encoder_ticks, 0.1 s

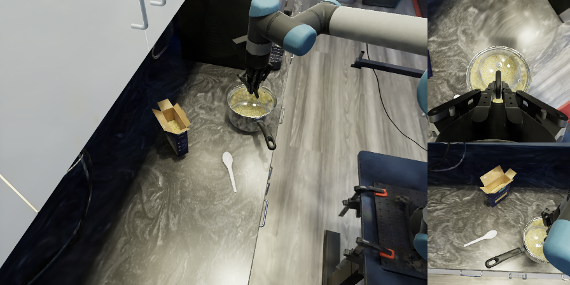R joints -216 -63 76 -104 -90 11, 629 -286 152, 1 -1 -100, -73 -69 0, 12. Camera 579 513 836, 14 -61 -78, -97 -23 0
-405,1336,2917,864,1022,2174,12

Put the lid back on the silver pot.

-405,1336,2918,862,1022,2174,4
